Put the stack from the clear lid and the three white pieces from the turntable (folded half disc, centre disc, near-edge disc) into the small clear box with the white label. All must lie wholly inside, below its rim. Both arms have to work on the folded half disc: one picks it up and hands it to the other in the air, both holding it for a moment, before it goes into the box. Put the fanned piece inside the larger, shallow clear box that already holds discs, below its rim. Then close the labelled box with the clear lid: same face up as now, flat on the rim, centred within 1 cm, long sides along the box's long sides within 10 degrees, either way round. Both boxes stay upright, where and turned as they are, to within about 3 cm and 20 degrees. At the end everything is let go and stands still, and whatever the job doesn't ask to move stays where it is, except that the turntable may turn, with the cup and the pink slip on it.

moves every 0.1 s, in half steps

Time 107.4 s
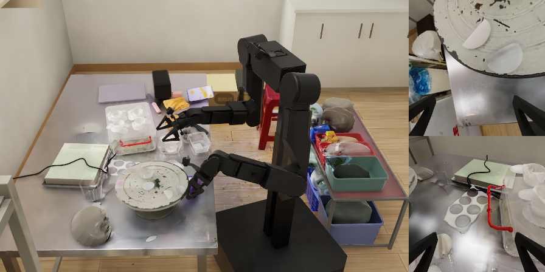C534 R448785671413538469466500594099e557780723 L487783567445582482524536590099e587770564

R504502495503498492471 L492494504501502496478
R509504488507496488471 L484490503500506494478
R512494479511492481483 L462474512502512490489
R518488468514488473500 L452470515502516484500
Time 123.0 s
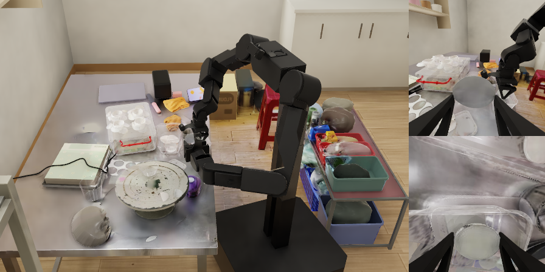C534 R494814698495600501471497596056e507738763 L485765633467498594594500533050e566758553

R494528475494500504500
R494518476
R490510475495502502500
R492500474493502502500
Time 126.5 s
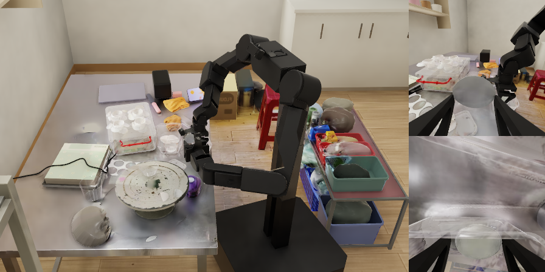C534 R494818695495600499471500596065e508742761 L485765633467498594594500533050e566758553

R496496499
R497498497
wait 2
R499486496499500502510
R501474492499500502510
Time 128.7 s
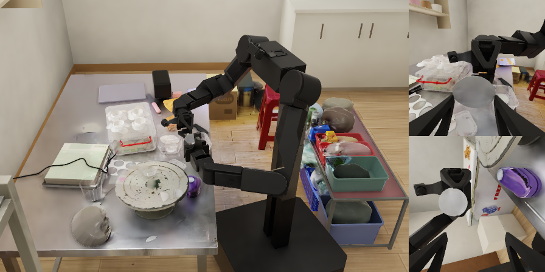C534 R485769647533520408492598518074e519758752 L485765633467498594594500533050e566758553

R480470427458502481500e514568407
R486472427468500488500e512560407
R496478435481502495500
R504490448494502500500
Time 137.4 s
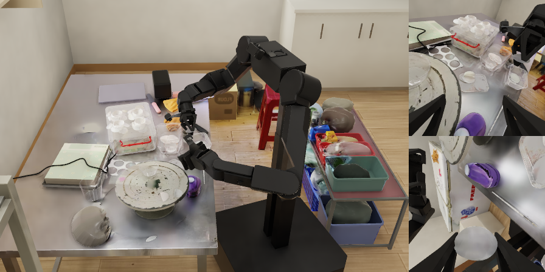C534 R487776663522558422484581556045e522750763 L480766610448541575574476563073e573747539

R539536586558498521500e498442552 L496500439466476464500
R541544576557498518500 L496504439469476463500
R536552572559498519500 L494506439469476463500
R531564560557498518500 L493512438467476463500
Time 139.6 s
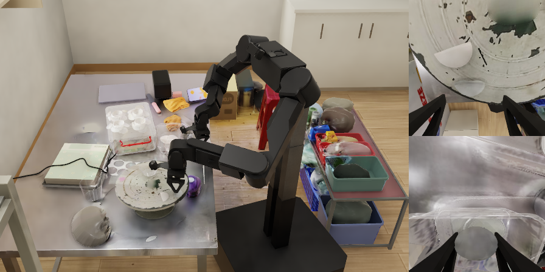C534 R496814694495600499474499596045e513746761 L473780575496600502504498600073e545725538

R501506492 L502500490
R499506496 L502500490
R499506496 L502500490
R499506496 L502500490
R501504496 L501500492
R501504496 L501498492
R501504496 L501498492
R499504496 L501498492
R499504496 L501498492
R499504496 L501500492
R501502496 L501500492
R501502496 L503500492
R502502494 L503500492
R502502494 L503504492
R502502494 L503506492
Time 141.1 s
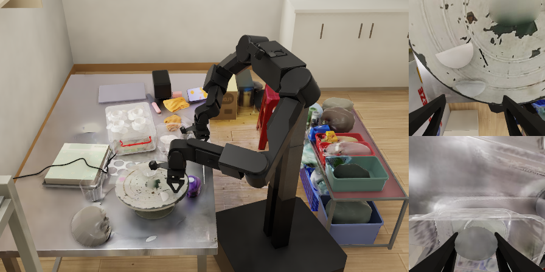C534 R496815694495600499474499597045e513746761 L473780574496600502504499600073e544725538

R502502494 L505512493498496499500e494478494
R502502494 L508518495e492472493
R501502496 L512518491
L508520495
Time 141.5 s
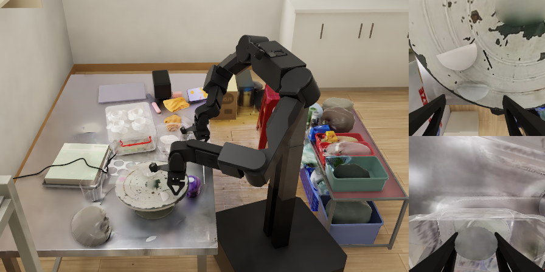C534 R496815693495600499474500597045e513747761 L473782573495600500503501600073e543722538

L509520499
L508520501e491478497
L509526503e488474498
L506516489
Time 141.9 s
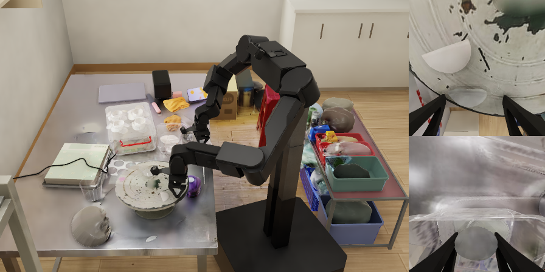C534 R496815693495600499474500597045e513747761 L474787574496600500504500600073e541719538

L502510490
L504512495
L505512498e494484500
L506512500e492480499
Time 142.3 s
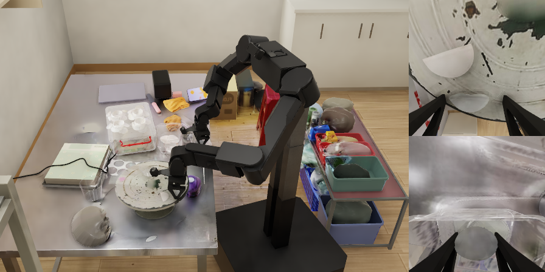C534 R496815693495600499474500597045e513747761 L473788574495600501503499600073e541718538

L506508494
L508510496
L509508499
L509508499
L507508498
L507508498
L509508499
L507508498
L509508499
L509508499
L507508498
L507508498
L509508499
L509508499
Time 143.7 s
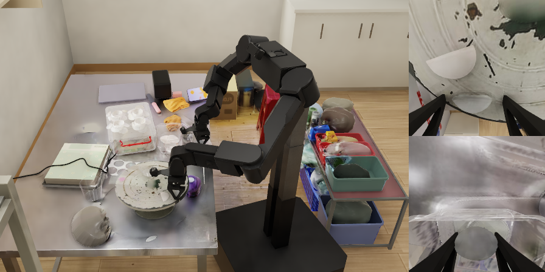C534 R496815693495600499474500597045e513747761 L473788574495600500503501600073e540716538

R500500500500500500525 L507508498501498496495
R500500500500500500525 L507508498501498496495
R500500500499500502516 L507508498501498496492
L508508501503498497492
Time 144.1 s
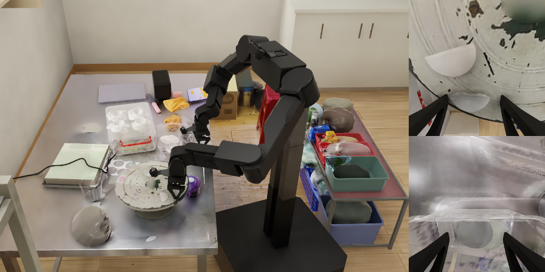C534 R496815693494600499474500597069e513747761 L473788573495600500503500600064e540716538

L508508503503498497492
L506506500501498498492
L506506500501498498492
L506506500501500498492
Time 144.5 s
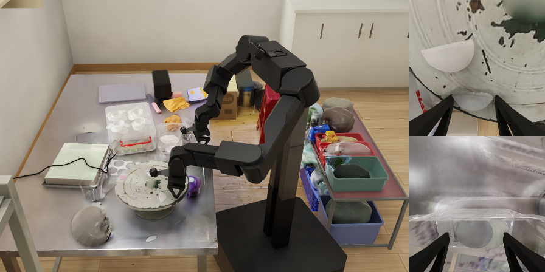C534 R496815693494600499474500597069e514747761 L473788573495600500502500600051e540716538

L506504502501500498492
L506506500501500498492
L506506500501500498492
L506506500501500498495
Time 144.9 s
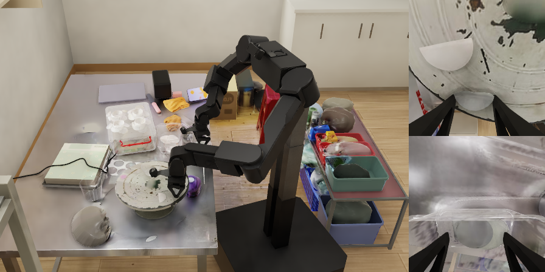C534 R496815693494600499474500597069e514747761 L473788573495600500502500600047e540716538

L506504500501500498495
R498486499 L502498501501500498506
R498474499 L497490501
R498442495496498499500 L499464502
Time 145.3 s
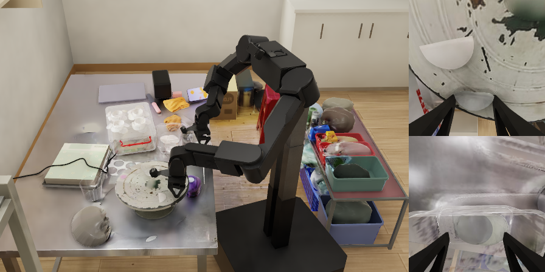C534 R497813693496600499475500597069e513746761 L473787573497600500502501600047e540715537

R493418491494498500500 L494436504
R479404471472496496500 L500426534515514523500e527460472
R477406447451494489500 L512432566530530541500e558480457
R465418443443500488500 L534456576531536543500
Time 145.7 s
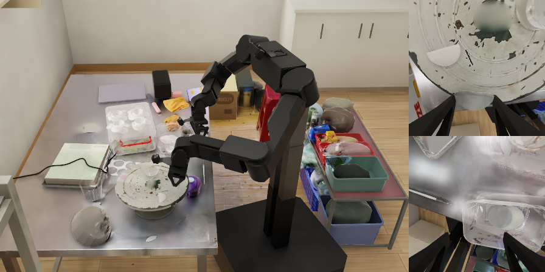C534 R495798684504598479473522594069e513743764 L472776577483598508511494599047e544710533

R469438444443498486500 L535474585536534543500
R468452446445500482500 L542492596536538541500
R463462442446502478500 L540490589536536541500
R464466434444504478500 L537486579534532542500
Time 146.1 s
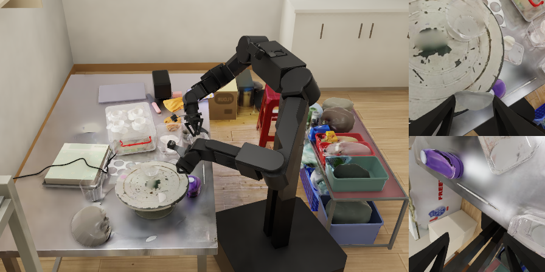C534 R491784668519574435475567570069e521748765 L477772596456579543544477587047e558717528

R468466435442504477500 L533486574531532543500
R469468438443502475500 L534488576532532541500
R469470438446500474500 L531490573532530541500e531550509
R467470433445500476500 L528492570532530541500e520554516
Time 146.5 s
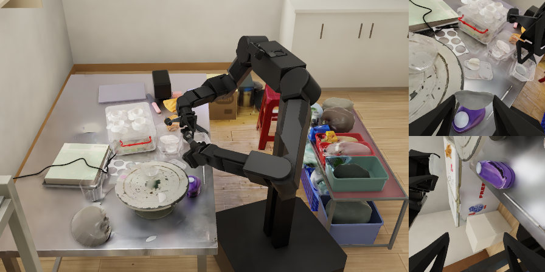C534 R488775654531536412487593534069e525759755 L484768612449549571572478566047e564724529

R462464427442500477500 L522494569533530539500
R468466423450502480500 L512494572532530541500
R478474420460502481500 L504490582534530542500
R497484433477498487500 L496498575530526534500
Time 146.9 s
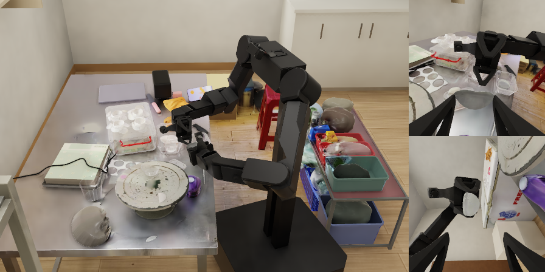C534 R484767638533501406499600501069e525769739 L488766625458515589589491544047e562732533

R503496446493500495500 L486502563526522528500
R507500464 L480500544518516521500
R510502472 L481502534512510513500
R507498481 L489498519508504507500e490524522
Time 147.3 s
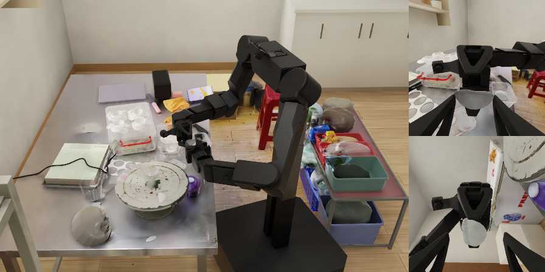C534 R485767632533499405500600499069e525771734 L486766631467500594594500533047e556738539

R502498490 L491496514e497518514
R500498494 L498494512
R500498494 L501500515
R500498494 L503498516
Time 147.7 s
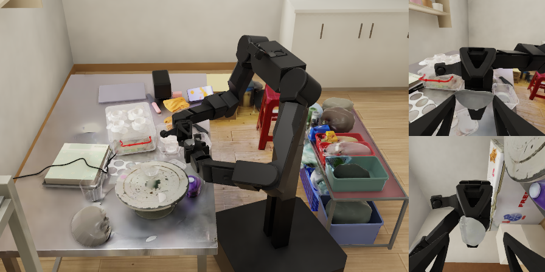C534 R485767632533499406500600499069e525771733 L485766631466499594594500534047e556739540

R502498494 L503498516
L503498516
L503498516
L503498516
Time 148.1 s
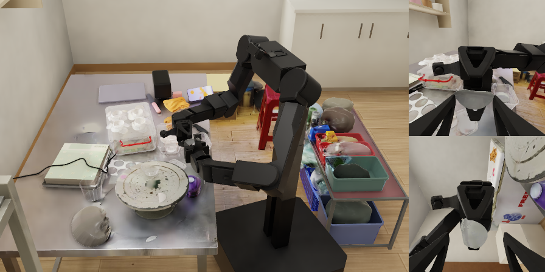C534 R485767631533499406500600499069e525771733 L485766632466498594594500534047e556739540

L502498513
L500496506
hold
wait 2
R499500497500500500495
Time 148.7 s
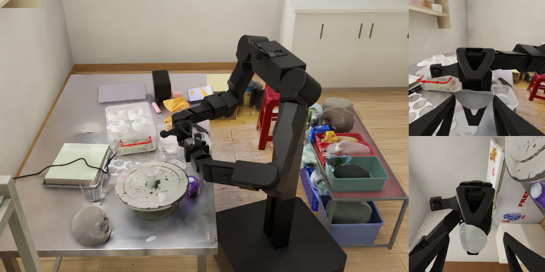C534 R486767631534499406500600499069e524771733 L485766633467498594594500533047e555740541

R501502496500500500495
R501502498500500500492
R501500498498500499492
R501502498498500499492
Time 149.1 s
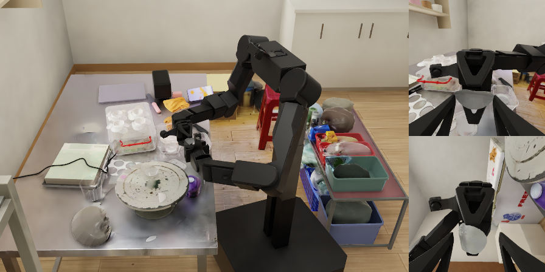C534 R486767631534499406499600499056e524771733 L485765633467498594594500533047e555740541

R501502498501500498492
R500502500501500498492
R500500500500500500492
R500500500500500500492
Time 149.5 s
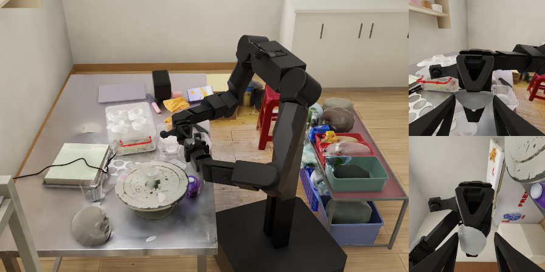C534 R486767631534499406500600499044e524771733 L485765633467498594594500533047e555740541

R500500500500500500492
R500500500500500500492
R500500500500500500492
R500500500500500500492
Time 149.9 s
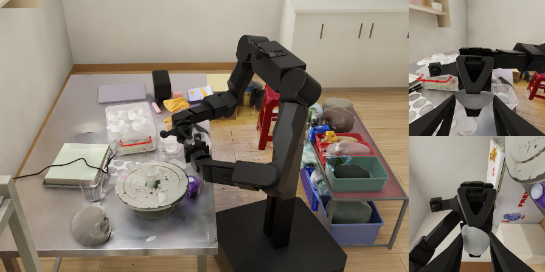C534 R486767631534499406500600499032e524771732 L485766633466499594594499534047e555740541

R499502502500500500492
R499502502500500500492
R499502502500500500495
R499502502501500498495 L498498499499500502514
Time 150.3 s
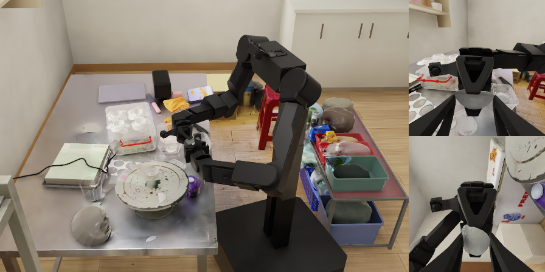C534 R486767631534499406500600499032e524771732 L485766633466499594594499534047e555740541

R499502502501500498506 L498498499499500502512
R499502502 L498500499500500500507
hold
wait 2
R495502513 L503498491
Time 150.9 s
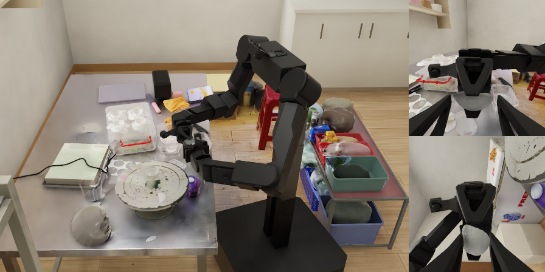C534 R486767631534499406500600499032e524771732 L485766633467498594594500533058e555740541

R491502526 L507500479
R490510558513502505500 L504500453490500498500
R486522586526504509500 L500502428481498495500
R500530613546506519500 L483494400462496493500
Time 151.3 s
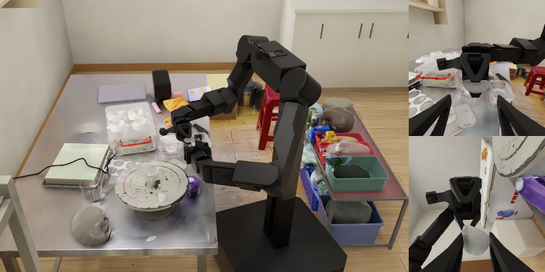C534 R484770638534507406499600507032e524768738 L487766629469502595595499531058e556738539

R516528610558504523500 L471486398451498489500
R530518604558500527500 L462484405450502491500
R533516597558498527500 L464498411451502489500
R543522594558496523500 L462518405448496485500
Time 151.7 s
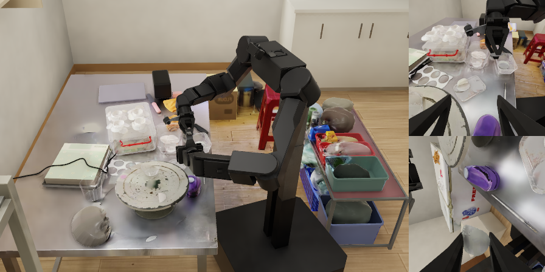C534 R485778659524551417487586549032e523755758 L481763615474535590596503527058e552722533

R542524591558498523500 L462520399448496485500e478442490
R538530588560498524500 L462520399450498486500e474446497
R541536581558496521500 L457520406452496487500
R539546569557496518500 L456518416452498487500
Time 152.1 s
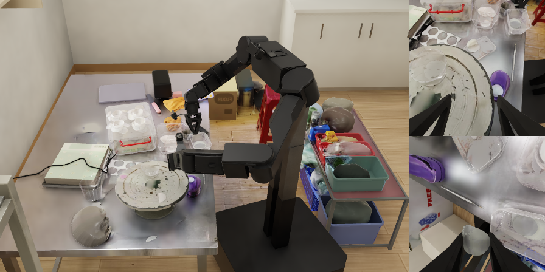C534 R490788677511585448479553582032e521744768 L474768596479569570597503525058e547711532

R529552561556496520500 L458516428452502487500
R526556552553494517500 L459522426452500487500
R527562550550496514500 L460522422452500487500
R521562537539496510500 L461528418450500486500
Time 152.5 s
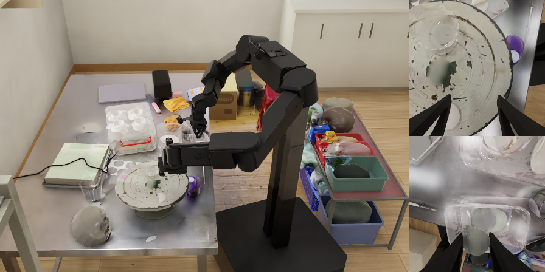C534 R493800690496599486475512596032e512741765 L468772583489589543598502520058e536702537

R518566526528498504500 L461532418447500487500
R509560510514500503500 L467530426455498488500
R506550502 L472528435462498488500
R506536506 L478520448471498492500
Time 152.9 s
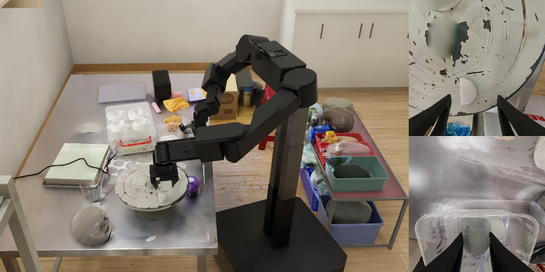C534 R494812693492600498473499596032e511745761 L461779570498599512598500517058e524698547

R508528507502504494500 L484510460478498496500
R504512499 L491502471487498500500
R503506499 L497498480494498500500
R504502499 L499496485
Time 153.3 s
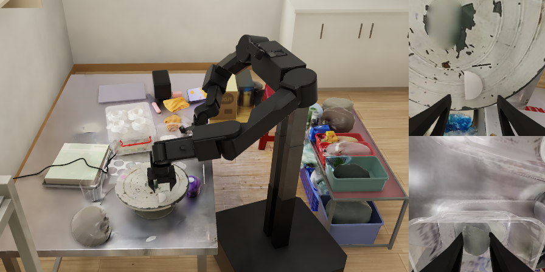C534 R494814693494600499474499596032e512746760 L460780567499600506598500518058e522698550

R504502499 L498496487
R504502499 L498496489
R504502499 L498496487
R504502499 L498496489
R504502499 L498496489
R504502499 L498496489
R504502499 L498496489
L498496489
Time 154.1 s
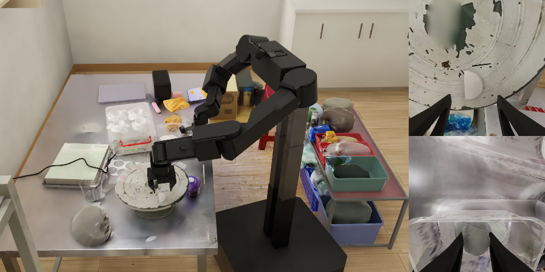C534 R495814693494600499474500597032e512746761 L460780567499600505598500518058e522698550

L498496489
L499498491
L499500496
L501500496
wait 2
L501504498
L503510499
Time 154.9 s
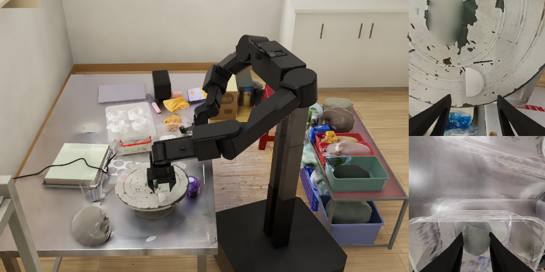C534 R495814693494600499474500597032e512746761 L459780566499600504598500518058e522698550

L503520499
L504528501501498498500
L505532504
L509536503
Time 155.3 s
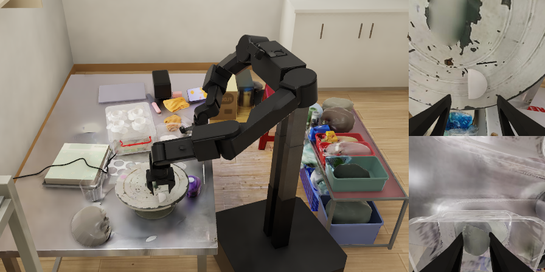C534 R495814693494600499474500597032e512746761 L459782566498600504598501518058e521699551

L509534503
L508524501
L508522503
L508526503
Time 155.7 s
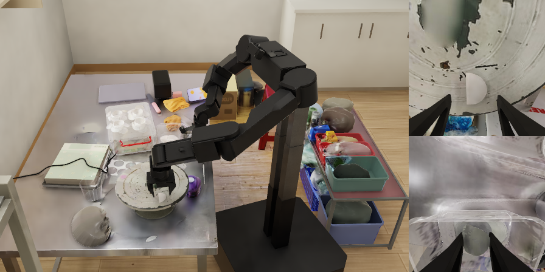C534 R495814693494600499474500597032e512746761 L459785566498600504598501518058e521700551

L508526503
L509524503
L508520501
L506518500
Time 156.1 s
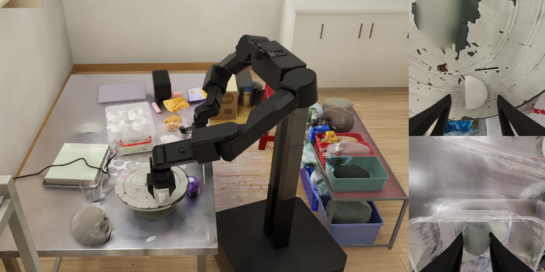C534 R495814693494600499474500597032e512746761 L459786566498600504598501519058e521701552

L508516501
L508514503
L509514503
L508514503
L508514503
L508514503
L508514503
L510514502
L510514502
L509514503
L509514503
L509514503
L509514503
L509514503
L509514503
L509514503
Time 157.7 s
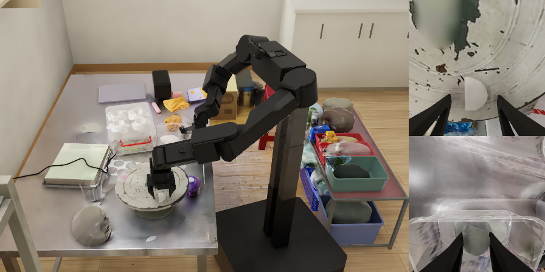C534 R495814693494600499474500597032e512746761 L459787566499600504598501519058e521702552

L508510503
L502504501
hold
hold
R500500500500500500540 L503502499498500499495
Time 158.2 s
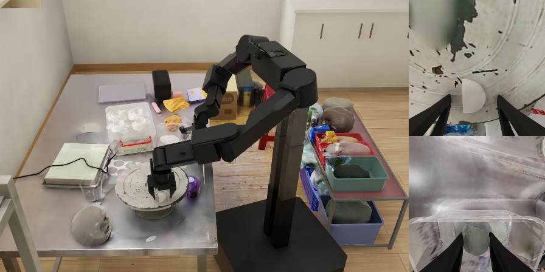C534 R495814693494600499474500597038e512746761 L460788566499600504598500519057e521702552

R500500500500500500540 L503502499498500499495
R500500500500500500533 L501502503500500500492
R500500500500500500514 L501502503502500501492
R500500500500500500505 L501504503502500501492
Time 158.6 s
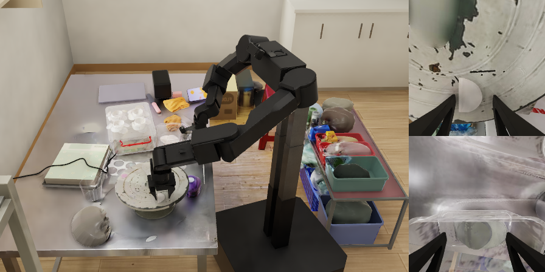C534 R495814693494600499474500597076e512746761 L459788566499600503598500519047e521702552

L504504501500500500492
L504504501500498500492
L504504501503498499492
L504504506504500499492
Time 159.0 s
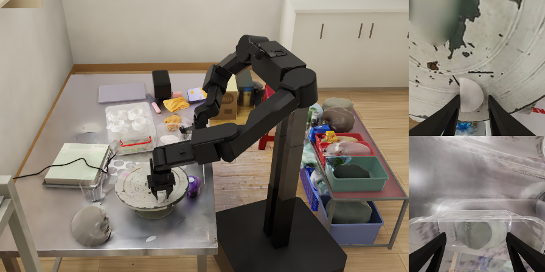C534 R495814693494600499474500597077e512746761 L459788566499600503598501519034e521702552

L503504503503500499492
L503502503503500499492
L503502503502500501492
L501502503500500500492
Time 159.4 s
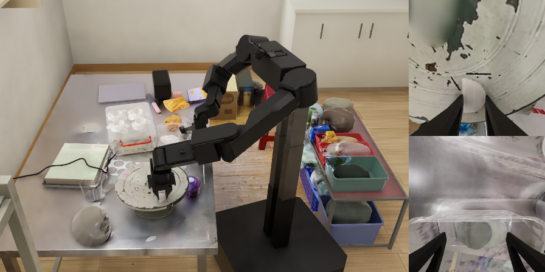C534 R495814693494600499474500597077e512746761 L459788566499600503598501519027e521702552

L504502501500500500495
L504502501503500499495
R500488500 L501498503503500499506
R500474500 L497492503
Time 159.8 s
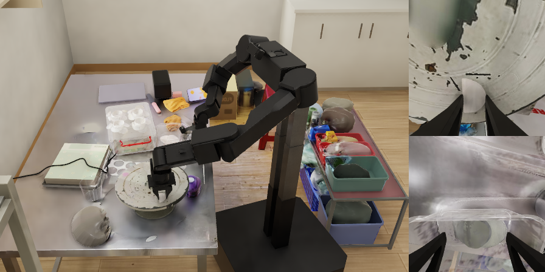C534 R496814694496600500476499597077e512746761 L459788566499600504598500519027e521702552

R496444494496498501500 L494468504
R490414488492496504500 L490444503
R477400464468494499500 L500424523516498508500
R470402442448492492500 L513412547533496514500
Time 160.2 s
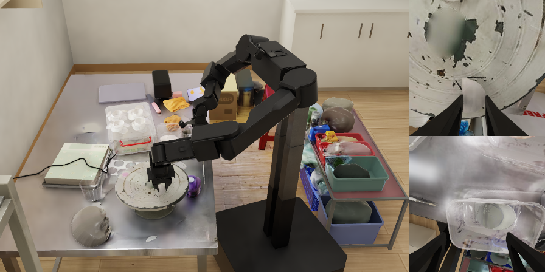C534 R496801686503599483473517595077e511743762 L460780572499599512598499520027e523700549

R460414439442500490500 L540440555543498516500
R462432442443500486500 L547464559551496516500
R462444442444500484500 L554478581556498516500
R458456438444502484500 L560490587555500513500
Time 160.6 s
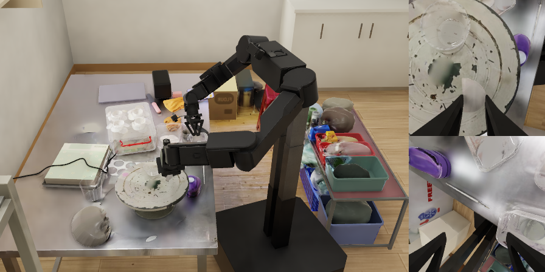C534 R490786671517581443474559576077e518745765 L467774587487589544597502524027e535704538

R462458433443502482500 L559482585557500514500
R464460434444502478500 L551478576553496517500e575568468
R462462433444502478500 L551480571551496516500e575574476
R462460433444502478500 L556482575554496515500
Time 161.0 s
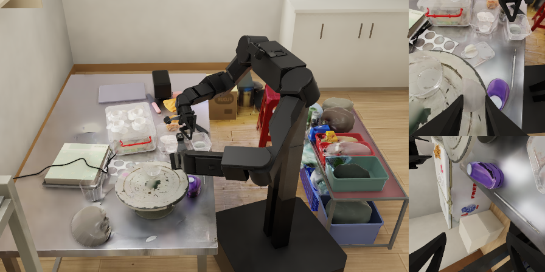C534 R486776656529545416485589543077e522756756 L476771605477562575596502527027e548718534

R463460431444502478500 L551480571550496516500
R461456426444500480500 L552476570550496516500
R467460420451500482500 L545478569551496516500
R476468419460500486500 L543482571552496515500
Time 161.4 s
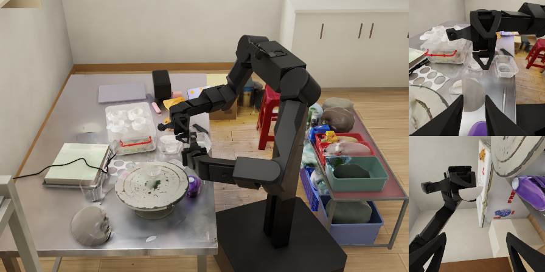C534 R482767640534506406498600505077e523766741 L484768620469527591595501532027e557732536

R494480434477500492500 L523486566545496512500
R503494446494502498500 L505484570540500512500
R508498467 L490480556530500511500
R510496472 L483490534519498507500e495540532
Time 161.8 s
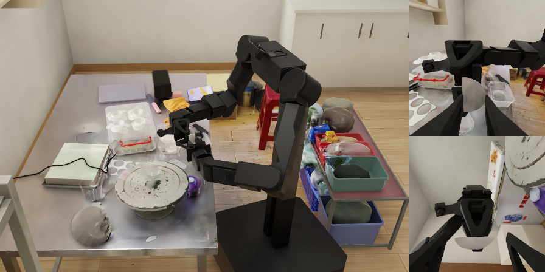C534 R482766632532498405502600498077e523770733 L487766633469501595595500531027e558743542

R507494481 L486500503508496503500e503522514
R504492489 L488498493504494499500
R500494494 L492494493
R500494494 L495494492
R500494494 L496494494
R502494494 L494494494
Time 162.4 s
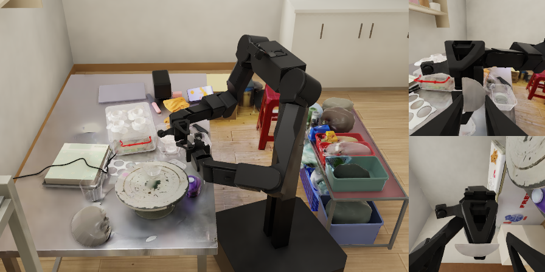C534 R483765630533498405501600498077e523770732 L486766634468498595595500532027e559745544

R502494494 L494494494
R501496496 L494494494
R501496496 L495494492
R501496496 L494494494
R501496496 L494494494
R501496496 L494494494
R501496498 L494494494
